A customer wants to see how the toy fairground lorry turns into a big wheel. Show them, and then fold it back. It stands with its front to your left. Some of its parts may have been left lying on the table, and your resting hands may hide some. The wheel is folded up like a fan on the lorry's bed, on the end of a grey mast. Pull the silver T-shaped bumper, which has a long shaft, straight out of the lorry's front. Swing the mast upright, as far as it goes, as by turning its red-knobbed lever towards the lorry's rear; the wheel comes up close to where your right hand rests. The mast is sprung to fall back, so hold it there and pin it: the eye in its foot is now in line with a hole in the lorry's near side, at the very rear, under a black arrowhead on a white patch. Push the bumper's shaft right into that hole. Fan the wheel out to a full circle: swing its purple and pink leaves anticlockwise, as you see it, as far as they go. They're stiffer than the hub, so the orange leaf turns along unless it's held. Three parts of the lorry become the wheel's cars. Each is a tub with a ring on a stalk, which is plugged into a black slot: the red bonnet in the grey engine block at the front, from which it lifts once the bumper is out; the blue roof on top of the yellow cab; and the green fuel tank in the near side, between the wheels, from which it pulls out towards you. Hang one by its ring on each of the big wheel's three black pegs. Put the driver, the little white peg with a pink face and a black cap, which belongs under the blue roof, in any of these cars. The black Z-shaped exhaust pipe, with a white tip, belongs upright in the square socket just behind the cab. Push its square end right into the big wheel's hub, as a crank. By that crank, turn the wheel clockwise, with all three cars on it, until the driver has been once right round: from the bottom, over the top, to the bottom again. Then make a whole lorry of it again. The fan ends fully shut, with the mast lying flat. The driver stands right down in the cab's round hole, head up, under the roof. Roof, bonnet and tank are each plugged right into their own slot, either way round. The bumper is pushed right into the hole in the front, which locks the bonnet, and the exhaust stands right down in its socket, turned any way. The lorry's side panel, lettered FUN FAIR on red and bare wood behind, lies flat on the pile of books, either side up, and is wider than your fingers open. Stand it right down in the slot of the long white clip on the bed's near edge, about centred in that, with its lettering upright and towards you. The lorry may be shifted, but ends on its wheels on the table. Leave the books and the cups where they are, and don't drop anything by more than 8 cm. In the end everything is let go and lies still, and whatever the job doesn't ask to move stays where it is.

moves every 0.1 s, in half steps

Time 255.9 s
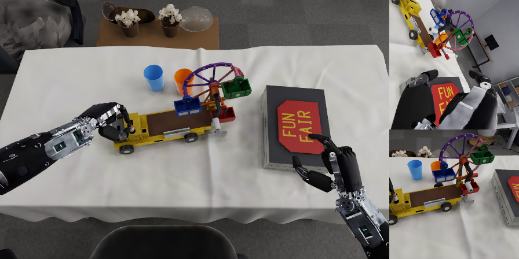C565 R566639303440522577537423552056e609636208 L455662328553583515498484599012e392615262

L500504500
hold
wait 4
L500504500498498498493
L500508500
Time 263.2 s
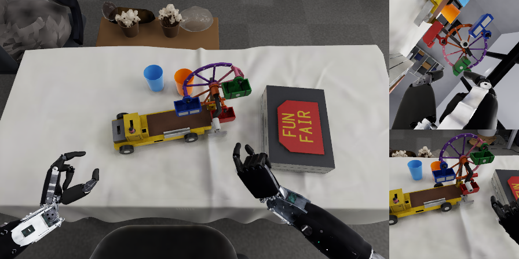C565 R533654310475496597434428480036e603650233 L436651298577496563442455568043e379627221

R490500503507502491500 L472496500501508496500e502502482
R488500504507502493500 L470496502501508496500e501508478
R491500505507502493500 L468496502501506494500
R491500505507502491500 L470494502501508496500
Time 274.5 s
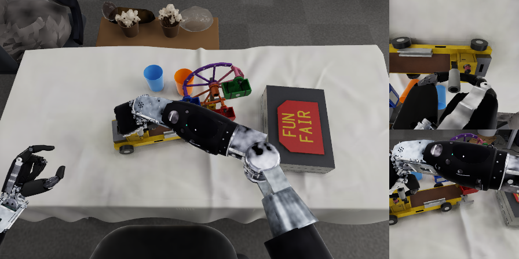C565 R465660325495596526402501478009e533617287 L418647299588487546453460579044e380632212

R500510500
R500512500
R500512500
R500510498
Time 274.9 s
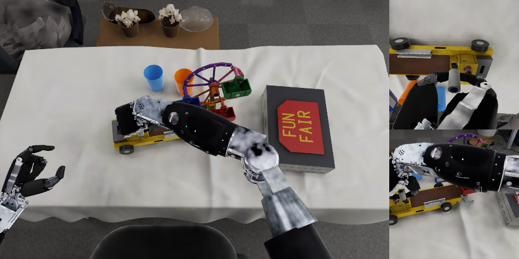C565 R465662325495596526402501478009e533618287 L418647299588487546453460579044e380632212

R500506498
Re498490500
Re498490500
hold
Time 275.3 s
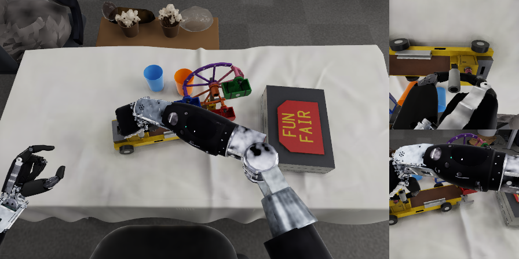C565 R465663325495596526402501478009e533617287 L418647299588487546453460579044e380632212

hold
hold
hold
R500506500
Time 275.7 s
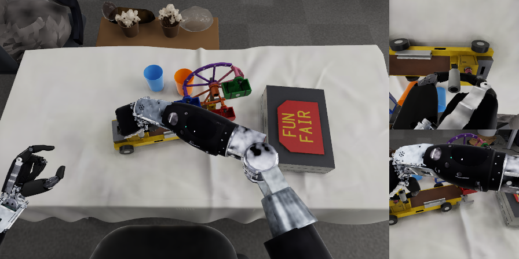C565 R465663325495596526402501478009e533617287 L418647299588487546453460579044e380632212

R500510500
R500512500
R500512500
R500512500
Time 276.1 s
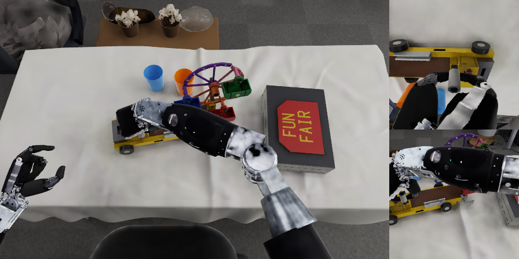C565 R465664325495596526402501478009e533618287 L418647299588487546453460579044e380632212

R500512500
R500510500
R500506500
R500506500
R500506500
R500506498
R500506498
R500506500
R500506500
R500506498
R500506498
R500506500
R500506500
R500506498
R500506498
R500506500500502500518
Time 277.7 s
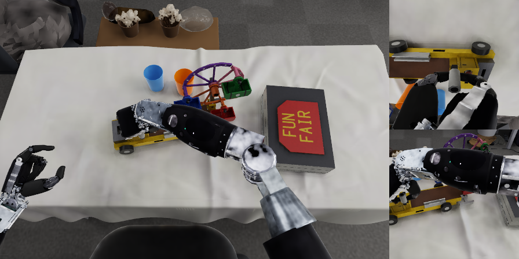C565 R465665325495596526402501478009e532618287 L418647299588487546453460579044e380632212

R500506500500502500518
R500506498500500500508
R502502500
hold
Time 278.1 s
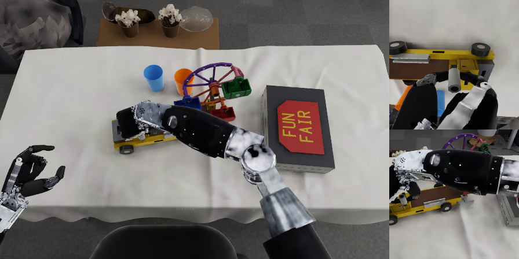C565 R465666325495597526402501478015e532619287 L418647299588487546453460579044e380632212

hold
R502490500 L511502507505500505506
R502482498 L520504513509498509506
R501478496 L522504517509498509505
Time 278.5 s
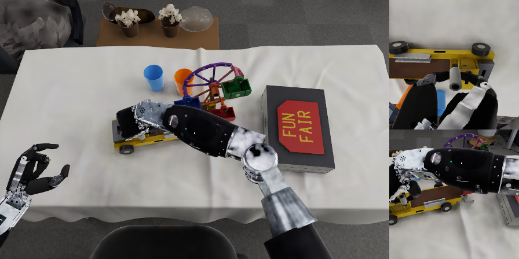C565 R465665324495597526402501478015e533618287 L421648301588490546454455577046e381635214

R499476494 L522504517510500511500
R499478496 L520502515509500509500
R499474494500502502505 L520502513509498509507
R499470492501504506505 L524504511510496511507
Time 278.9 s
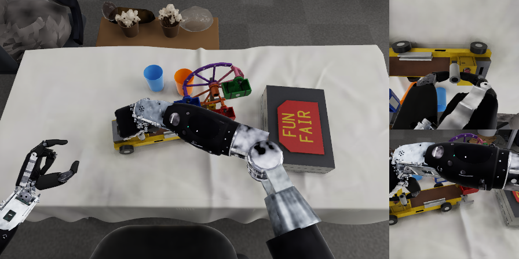C565 R465660323495597526402500479016e535616287 L425649303588494547458447573048e382639216

R497468490503504508500 L526504511510498513505
R499470490501504506500 L526504511512498513500
R499472490501504506500 L522502511511498509500
R501472492501506508506 L521502509509498509507
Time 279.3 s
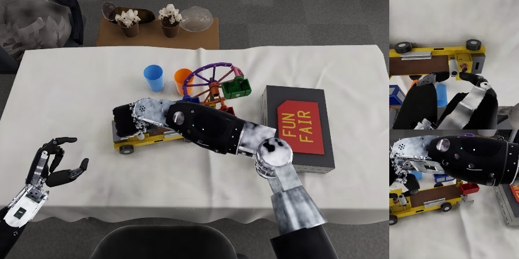C565 R465655321491596527402496483018e539614288 L430650305588498548462438568050e383643218

R503470490501508510506 L523502509508496511507
R505470489500510512500 L523502507510498511505
R505472489500510512500 L523502507510498511500
R507472489500510512500 L523504507510496511500
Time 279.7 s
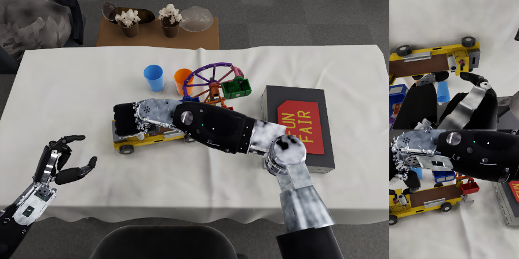C565 R465649318485595528401488490020e544612289 L435651307587503550466430563052e384646220

R505482491499506508500 L517500504507498507500
R507484493499506508505 L517500504507498507507
R511480490500510512505 L523502507510498513507
R515476490498512514500 L529504506512498513505
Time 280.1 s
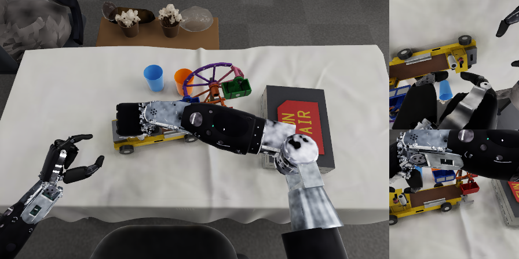C565 R467646316480594529402480496021e548611289 L439652308585507552471424558055e385648222

R517478490498512514500e534488499 L529502506512496513500
R511486494499508508500e522486499 L519500504507498507500
R514488496501508506506 L519500504507498509507
R515484492500512512506 L525504505510496515507
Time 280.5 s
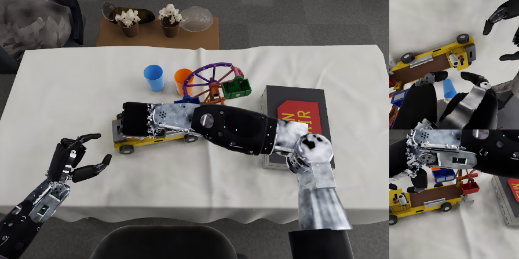C565 R470643315475592530404473504023e554610289 L444653309583511555476418552057e386650224

R521484491498512514500 L529502504512496515505
R521484491498512514500 L529502504512496513500
R521486493498512514505 L529502502512496513507
R523486493496512515505 L529502502512496515507
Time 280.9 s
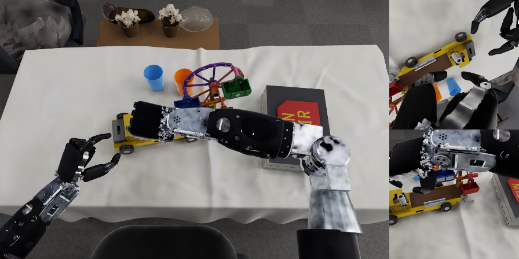C565 R474640313469590531408463513025e561611288 L449654310579515559484412544060e388652226

R525488493496514515500 L529502504512496515505
R524488495498514514500 L527502504512496515500e512516511
R525490495498512514505 L529502502512496515506
R527490494498512514505 L529502502510496515506
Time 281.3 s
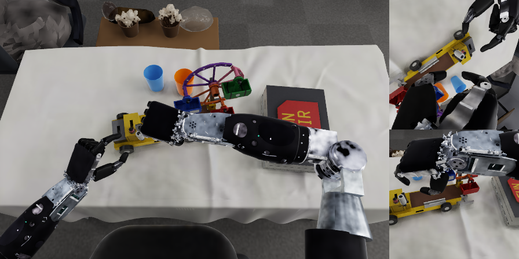C565 R479638312462587532414454523027e569613286 L455655310575519563493407536062e390655229

R529492494498514514500 L531502502510496515505
R525492495498514512500 L527502502512496513500
R527494494498512512505 L527502502512496513507
R527494494498512514505 L527502502510496515507
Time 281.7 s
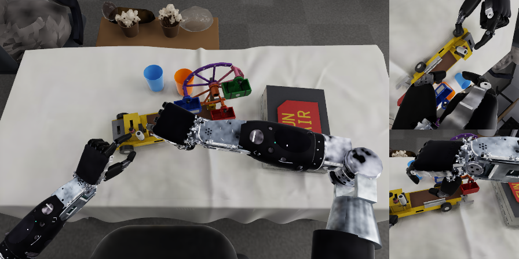C565 R484637311458583535422447532029e576615283 L460656311570522568503404528065e391656232

R530494496498514514500 L529502502510496515505
R530494496498512512500 L527502502512496515500
R520496497499508508500 L518500500507498507500
R520496497499508508506 L516500500505498507507
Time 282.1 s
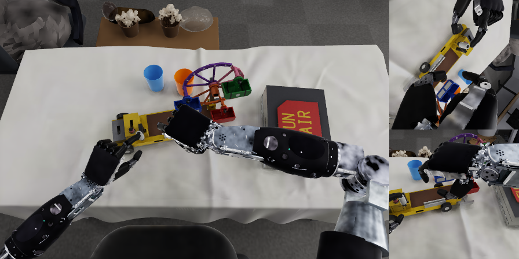C565 R489636310454581537429441538030e582617280 L465656311566523571510403522067e393657234

R524496495500510512506 L520504501508496513507
R530496496500512512500 L525502503510496513505
R530496496498512512500 L527502502510496513500
R522496497499510510500 L518502502507498509500
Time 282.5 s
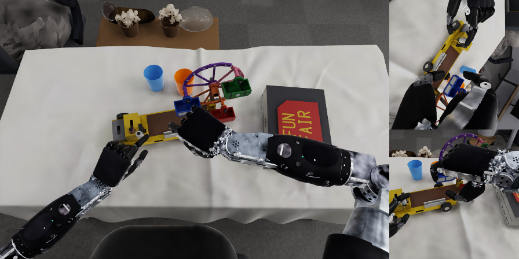C565 R494636309450577541437436544032e587619276 L469657312562525575519403516069e394658237

R524498497499510508505 L516502502507498509506
R528498496499510510505 L519504504510496513506
R530498498500510512500 L523504503510496513505
R530498498500512512500 L523504503508496513500
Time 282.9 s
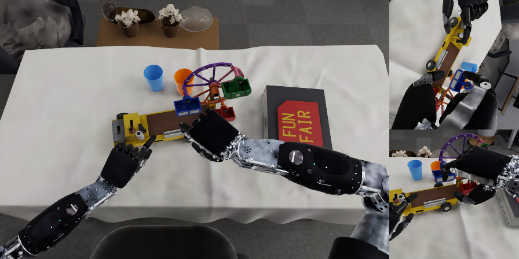C565 R500636309448573544446432549034e592621272 L473658312557525578527404511071e396658240

R528498498499510510500 L520502501508498511500
R528500496499510510506 L520502501508498511506
R530500496499510510506 L521504503508496513506
R530500496499510510505 L521502503510496511505
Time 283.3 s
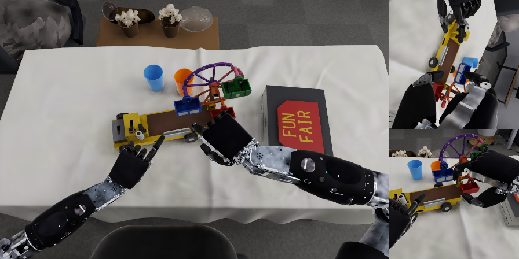C565 R505636308446569548455428553036e597623267 L477659312553525581535407506073e397659244

R530498498500510512500e522518471 L520502501510496511500
R530500498500510512500e522518469 L520504501508496513500
R520500497499508506500 L512502502505498507500
R520500497499506506505 L512502502505498507507
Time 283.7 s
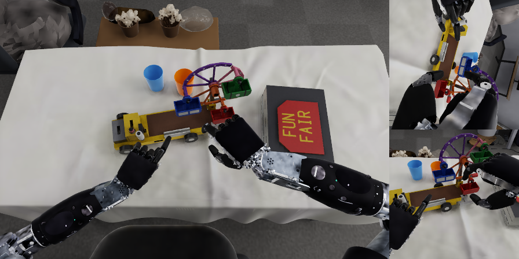C565 R510636307444566551463426556037e601625261 L480659313549525584542409502074e399659247

R526498497501508510505 L516504502507498509507
R530502498499510510505 L518502502508498511505
R530502498499510510500 L517502504508496511500
R530500498499508510500 L519502504508496511500
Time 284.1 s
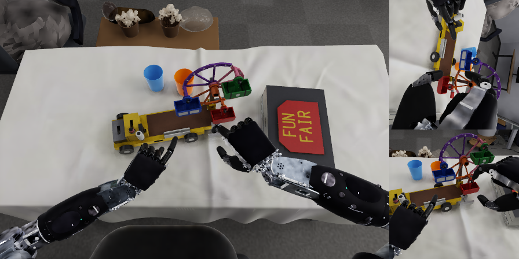C565 R516636307443561554473423558039e605626256 L484660313545524586549413499077e401659250

R526500497499506508500 L516504502505498509500
R526500499501508508506 L514502502507498509506
R528500498501508508506 L515504504507496509506
R530502496499508508500 L519504504507496509505
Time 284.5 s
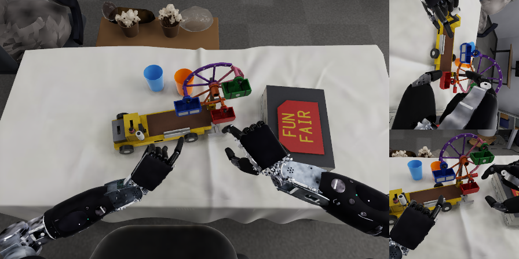C565 R521637307442558558481422559042e608626250 L487661314541522589555417496079e403659253

R530502496499508510500 L518502502508498511500
R530502498501508510500 L516502502508498511500
R530502498501508510500 L517504504508498511500e517510506
R530502496499508510500 L517504504505496509507e517512504
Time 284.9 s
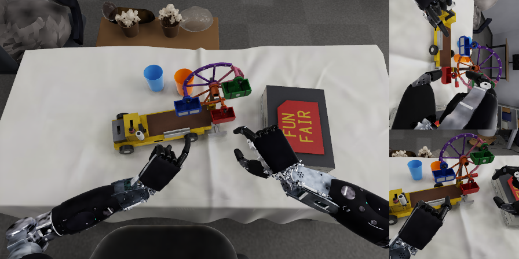C565 R527637306441553561490420560042e611625243 L490661314537521591562422493080e406660255

R530502496499506508500 L514504502505496507507
R528500498501506508500 L514504502507498509505
R528500498501508510500 L515504504508498511500
R530502496501506510500 L515502504506498511500
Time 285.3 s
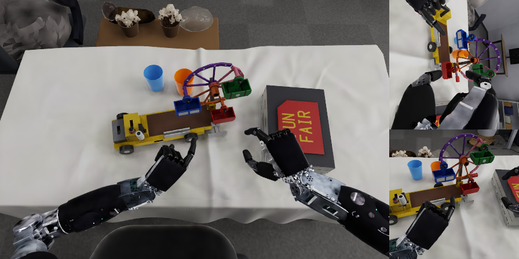C565 R533637306441548564499420559042e612624237 L493662315534519592567427491083e409661257

R530504496501506508500 L516502502505496509500
R524502499501506506500 L514502502505498507500
R524500499501504508500 L512504502505498507500
R528500498501504510500 L511504505507498509500
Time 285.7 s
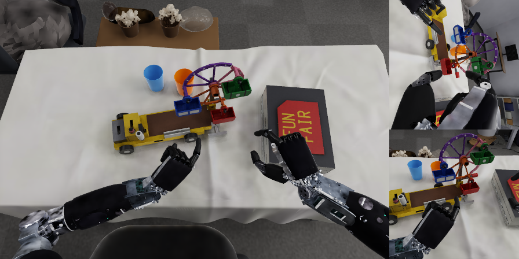C565 R538638305440544567506419559042e614621233 L496663315530517594572431489083e411661259

R530502498501506508500 L515504504505498509500
R530504498501506508500 L515504504505498509500
R530502498501506508500 L514502502507498509500
R532504500499506508500 L512504502505496509500
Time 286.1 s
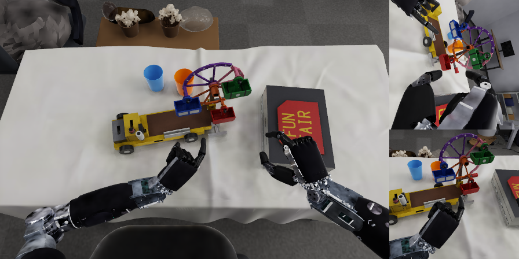C565 R544638305440539569514420558042e614619228 L498663316527515595576436488083e414661261

R530502500501506508500 L515504504505498509500
R518502500501504504500 L510502503505500505500
R518502498501502506500 L508502503505498505500
R526500499501504508500 L510504503505496507500
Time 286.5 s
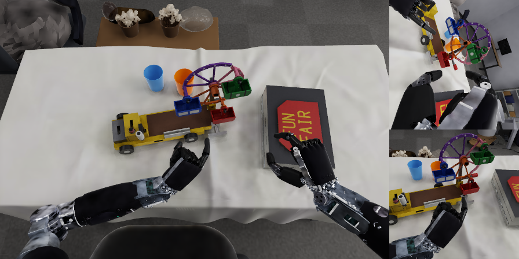C565 R549639304440536571520420557042e615617225 L500664316525512596579441487083e416661262

R532502500501504508500 L513504504505498509500
R530502498503504508500 L513504504505498509500
R530502498501504508500 L513504504505498509500
R530502498501504508500 L515504504505498509500
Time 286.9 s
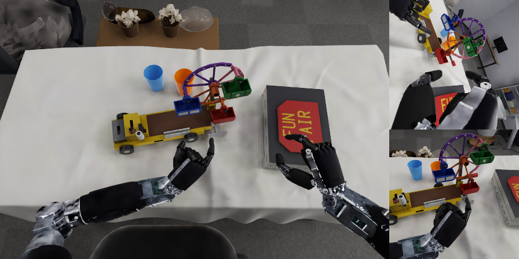C565 R555639304439531573526421555042e615614222 L503665317522510597583446486083e419661264

R530502500501504508500e499516476 L513502504505498509500
R522502499501502506500e499528476 L510502503505498507500
R524502499503504508500 L511504505505498509500
R526502499503504510500 L515506506508496511500
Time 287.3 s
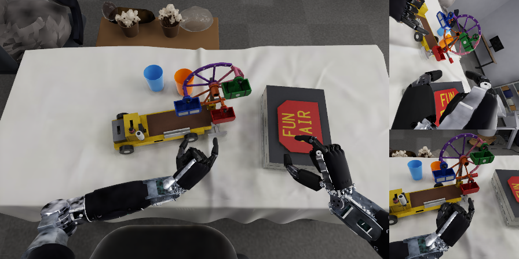C565 R560639303439527575532422554042e615617218 L505666318520508598587452486083e422661265

R530502498501502510500 L519504508510496513500
R530502498501502508500e497524474 L519506508508496513500
R530502500503504508500e494534473 L517506508508496513500
R518500500503502508500 L521508509510496515500
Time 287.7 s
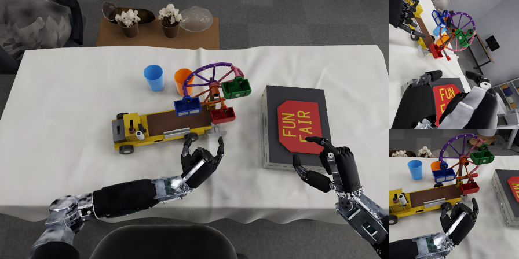C565 R565640303439522576537423552042e614620214 L509667320516503599591462486083e426661268

R506500501 L524508513513496518500
L526508515513494518500e530476530
Re497518490 L520506511510496515500e524474529
Re497522490 L520502513510498515500
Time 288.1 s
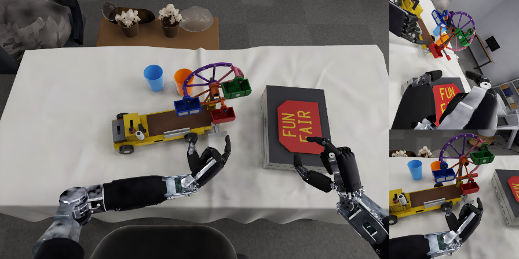C565 R566640303438522576537423552042e614622213 L513669322513497599596474487083e432658272

R500496500 L518508516510494517500
L521508517512494516500
L518508516510496515500e529478520
L516508516510496515500e527474523
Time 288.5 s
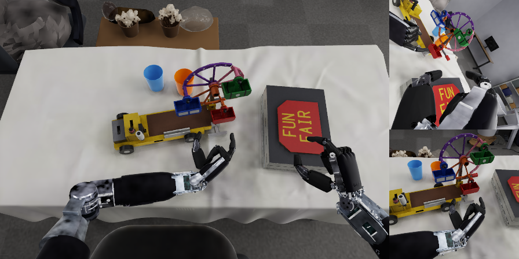C565 R566640303439521576538423552042e613623213 L517671325509491599598486490083e438656275

L517504518512498513500
L514504516510498511500
Re497514494 L512506515508496511500
Re497514494 L510506515508498511500
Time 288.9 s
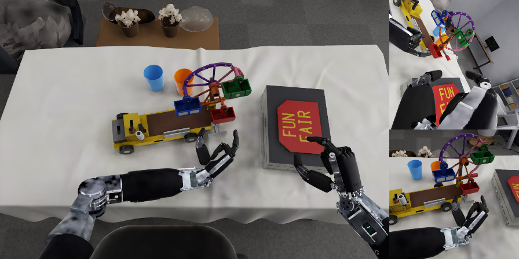C565 R566640303438521576537423552042e613624212 L520672329508485599599494491083e442653277

L510504513507498509500e520480513
L505502507505498505500e516478514
L505498507505500505500
L504504512503498506500
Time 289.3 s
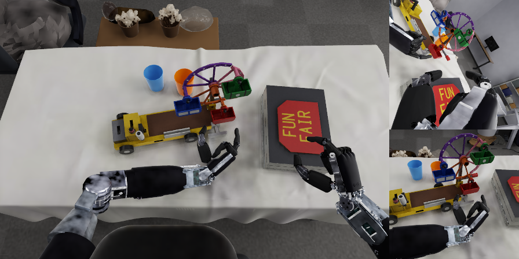C565 R566640303438521576538423552042e613624212 L521673331507483598600499492083e445651278

L506504511503498504500
L505504509503500504500
L503502510505500505500
L503502510505498505500
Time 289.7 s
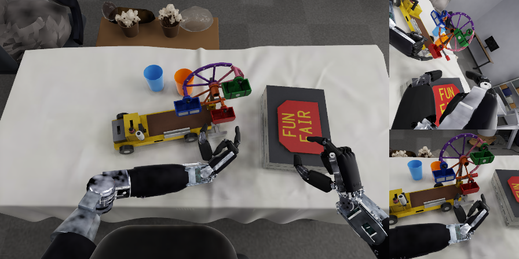C565 R566640303438521576538423552042e613625212 L521674333507481598600502493083e447651278

L503502508e513486506
L503502508503500504500e513484508
L503500510505500505500
L503502510
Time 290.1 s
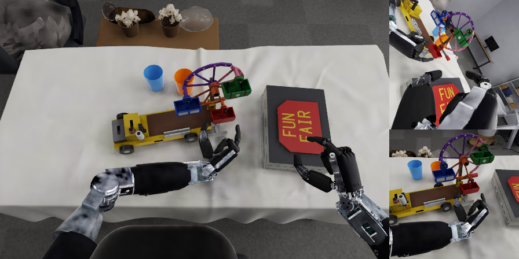C565 R566640303438521576538423552042e613625212 L522674334507479598600505494083e450649279

L503502510503498504500
L503502508504498503500
L503502508504500503500
L503502508
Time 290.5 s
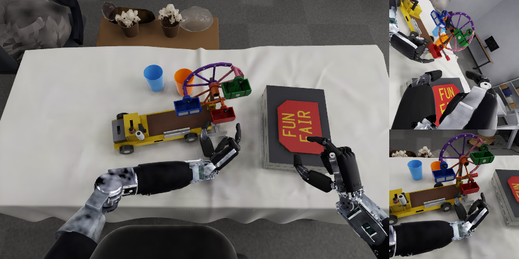C565 R566640303438521576538423552042e613625212 L522675336506477597600507495083e452649279

L503500504
hold
hold
hold
L499496510501498504500
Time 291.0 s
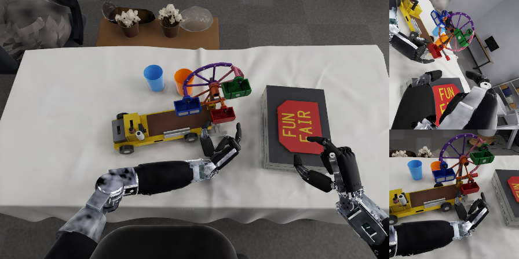C565 R566640303438521576538423552042e613625212 L523675336507477597600507495083e452649279

L498496518
L499494520501498504500
L500494518
L500494516
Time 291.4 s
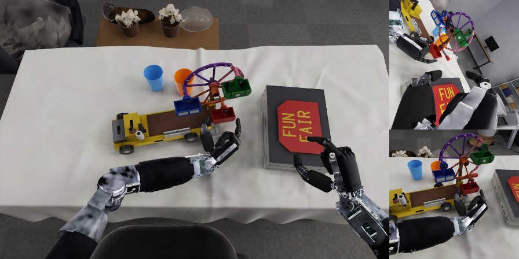C565 R566640303438521576538423552042e613625212 L523674340506477597599510496083e454648279

L500496516
L502496514
L501496508500498498460
L500498502500498498460
